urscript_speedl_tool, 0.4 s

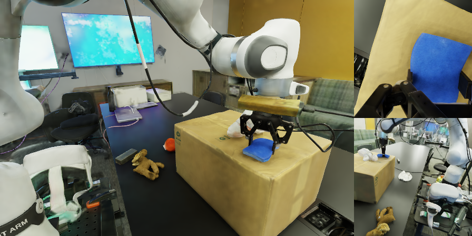R 249 281 470, -1 100 0, -80 -1 60, 62. Camera 560, -1 35 94, 100 4 0

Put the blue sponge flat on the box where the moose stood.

speedl(in_tool([0.000, 0.002, 0.001, 0.00, 0.00, 0.00]), a=5)
rq_move(191)
